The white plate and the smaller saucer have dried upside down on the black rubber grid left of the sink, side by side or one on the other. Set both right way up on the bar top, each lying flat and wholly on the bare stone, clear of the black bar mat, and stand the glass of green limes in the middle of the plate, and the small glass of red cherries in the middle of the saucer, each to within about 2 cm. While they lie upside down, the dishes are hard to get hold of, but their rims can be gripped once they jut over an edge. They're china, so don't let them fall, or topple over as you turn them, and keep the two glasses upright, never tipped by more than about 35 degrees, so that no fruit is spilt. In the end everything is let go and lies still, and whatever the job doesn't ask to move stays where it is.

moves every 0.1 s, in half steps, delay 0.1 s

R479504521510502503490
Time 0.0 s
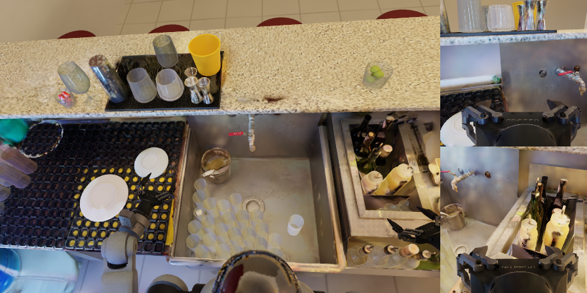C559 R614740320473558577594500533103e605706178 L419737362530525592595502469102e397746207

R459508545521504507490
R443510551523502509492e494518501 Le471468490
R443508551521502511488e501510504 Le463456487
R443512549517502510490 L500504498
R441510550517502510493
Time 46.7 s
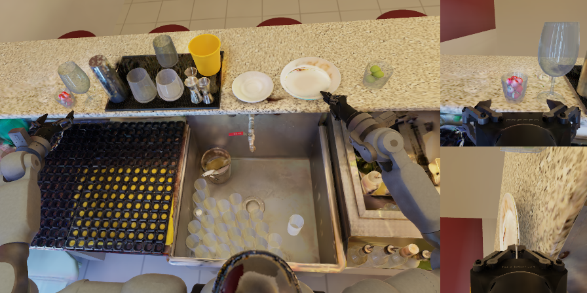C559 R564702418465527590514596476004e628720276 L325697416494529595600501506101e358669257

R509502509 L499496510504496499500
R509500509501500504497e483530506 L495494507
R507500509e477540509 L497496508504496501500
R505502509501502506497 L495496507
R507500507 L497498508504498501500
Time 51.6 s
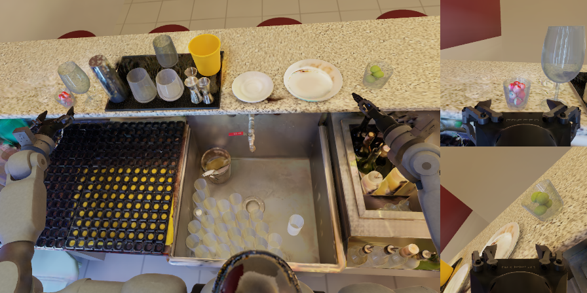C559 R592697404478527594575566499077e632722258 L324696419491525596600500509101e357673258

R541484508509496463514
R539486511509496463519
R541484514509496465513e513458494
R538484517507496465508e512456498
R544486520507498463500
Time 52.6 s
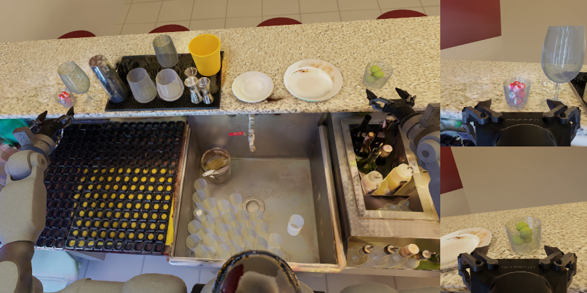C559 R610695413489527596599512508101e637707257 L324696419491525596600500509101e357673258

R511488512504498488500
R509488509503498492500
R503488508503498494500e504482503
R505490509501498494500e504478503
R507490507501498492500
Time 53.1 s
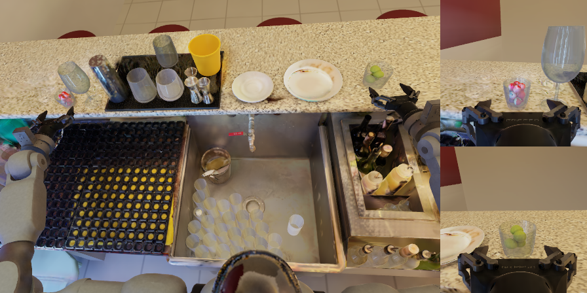C559 R612696415490527596599504509101e637705259 L324696419491525596600500509101e357673258

R509486507503498492500
R503490505
R500490502
R496490499e502490498
R496490499e502490498
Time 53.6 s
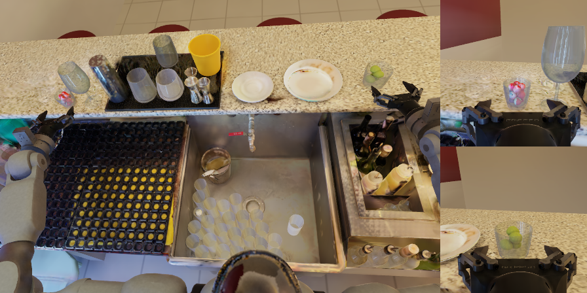C559 R614696416490527596600501510101e638703259 L324696419491525596600500509101e357673258

R498488500
R496490499
R498496500
hold
hold
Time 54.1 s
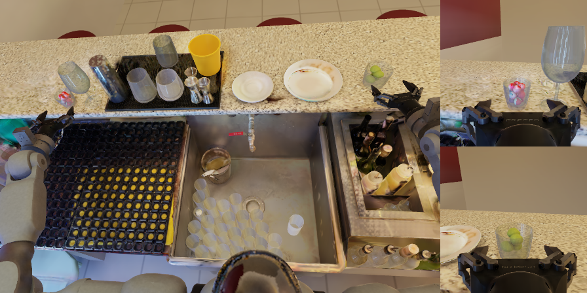C559 R614694416490526596599500510101e638702259 L324696419491525596600500509101e357673259

hold
hold
R498504512 L498504512
R497508524 L496508526
R492516545 L489512533
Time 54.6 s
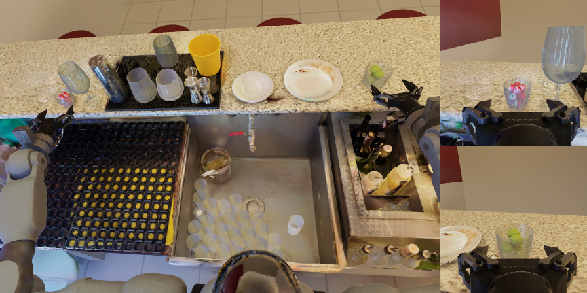C559 R613694418490526596599500510101e637703261 L324697421491525596600502509101e357673261

R495512534 L493510533
R493514535 L492510543e519426553
R500508528e497490522 L495512534e518436545
R493514533e494490525 L490518531
R497514534 L489516533
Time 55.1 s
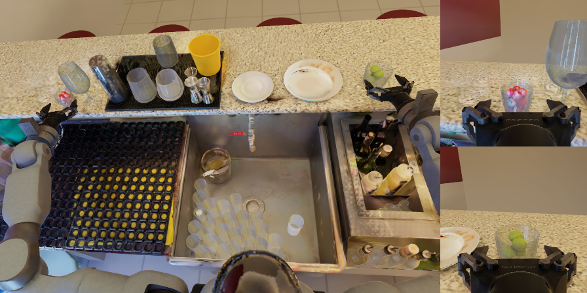C559 R612698427490526596599500510101e635704269 L322699430491525596600500509101e360669272

R497512534 L493510533
R496512528 L492508527
R500506516 L494506515
R499502506e502488502 L497502504
Re502488498 L500498500
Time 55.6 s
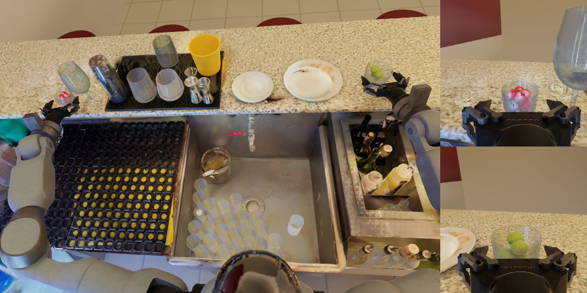C559 R610700432489526596599501511101e634705274 L321701436491526596600500510101e363666280

R504500501500502498460 L502498500500500500460
R504498501500502498460 L502498500500500500460
R500500500500500500460 L502498500500500498460
R500500500500500500460 L502498500500500500460
R500502500500500500460 L500500500500500500460
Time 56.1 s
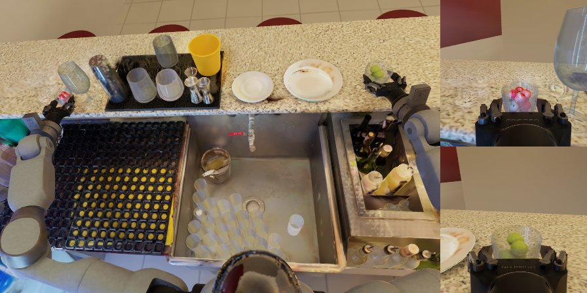C559 R611699432490526596599500510082e634703274 L321701436491525596600500510059e363666280

R500500500500500500460 L500500500500500500460
L500500500500500500460
L500500500500500500460
R500492500 L500490500
R500482500 L500482500
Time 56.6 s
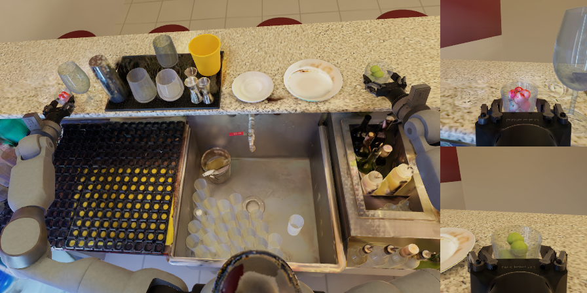C559 R611699432490527596599500510082e634703274 L322701436491526596600500510059e363665280

R500474500 L500474500
R500466498 L498472498
R498472498e504482499 L498480498
R498480500e503484496 L500490500
R502488500
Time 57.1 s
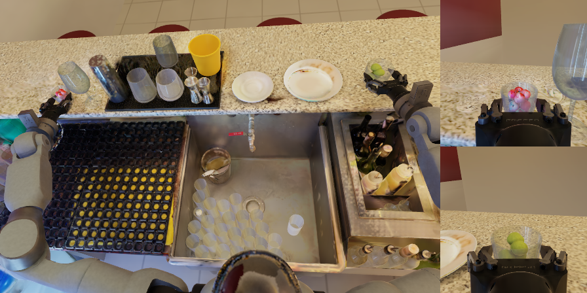C559 R611697432490528596599500510082e634701274 L321697435491526596600500510059e363665279

R502488500
R502488500
R502488500
R500492500
R500494500
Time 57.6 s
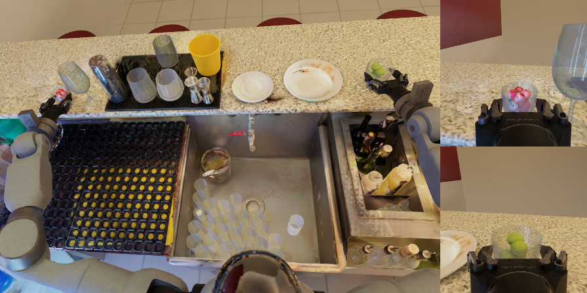C559 R611696432490527596599500510082e634701274 L321697435491526596600500510059e363665279

R500494500
R500496500
hold
hold
hold
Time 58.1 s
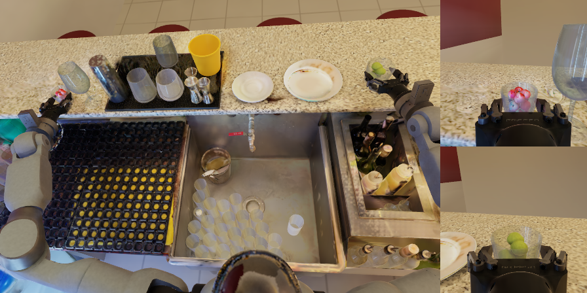C559 R611695432490527596599500510082e634701274 L322697435491526596600500510059e361667276

L502500474
L505500448
L511504433
L510504439
Re505482497 L523496465
Re505480495 L525494465e500474456
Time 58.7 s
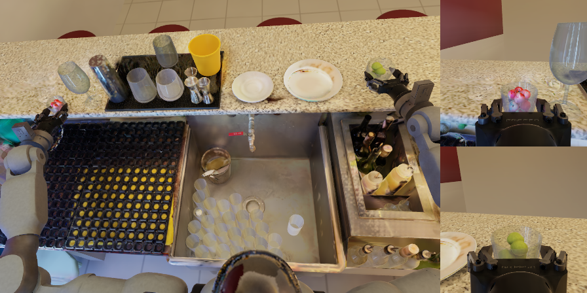C559 R611695432490526596599501510082e635700274 L321697421490526596599501511059e357675261

L531492448e512406443
L525492433
L534498440
L553502455498504500490
L567498465498506500490
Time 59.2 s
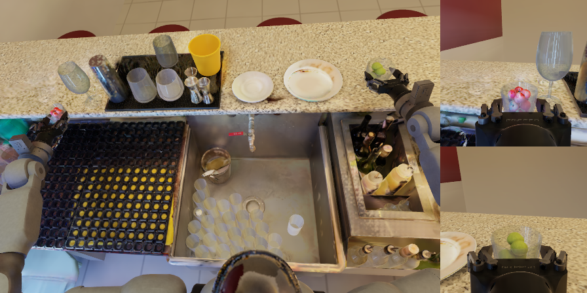C559 R611696432490527596599500510082e635698273 L329693408490525596600501510059e360661248

Re503480496 L569496471498506500490
Re505478495 L571496484500508500490
L577498495500508498490
L575500498500508498490
L575498498500510500490
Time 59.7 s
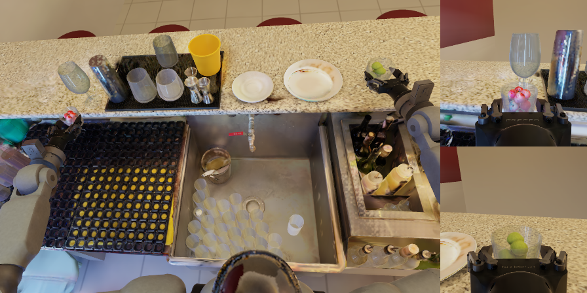C559 R611695432490526596599500510082e635696273 L346692404496526597600500504059e363655242

L577494498500510500490
L575492500500508500490
L577494500500508500490
Re503484496 L579496499500508500490
Re503482496 L575496498500508498490
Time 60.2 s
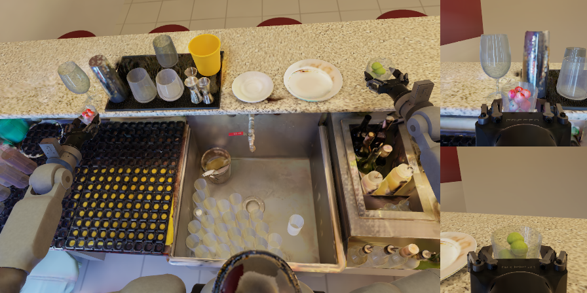C559 R611695432490527596599501510082e635695273 L364692403502526597600501497059e363654241

L577494496500510498490
L577494496500510500490
L575494498502508500490
L575496498500508500490
L579496499500510500490
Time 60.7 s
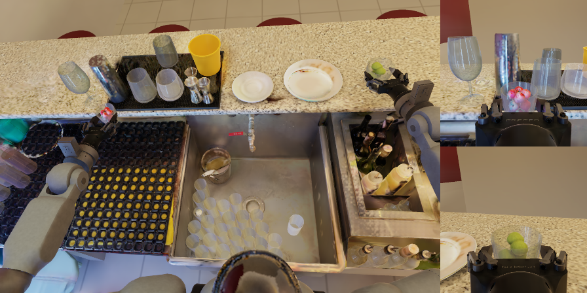C559 R611695432490527596599500510082e636693272 L381690402509526596600500491059e363654241

L577496498500510500490
L577502496500510498490
Re502484498 L579502497500510498490
Re502484498 L577502498500510500490
L577502496498512500490
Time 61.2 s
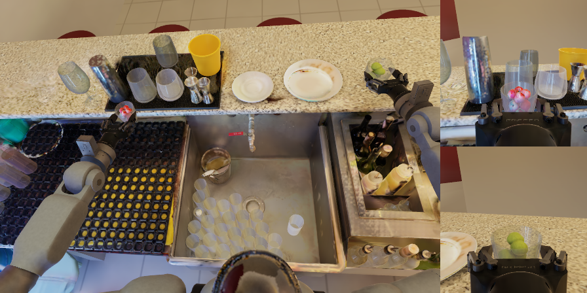C559 R611695432490527596599500510082e636692272 L400689402516525595599500483059e362656243

L579502497498512500490
L575500498500510500490
L575500496500510498490
L577502496500512498490
L575502496500512500490
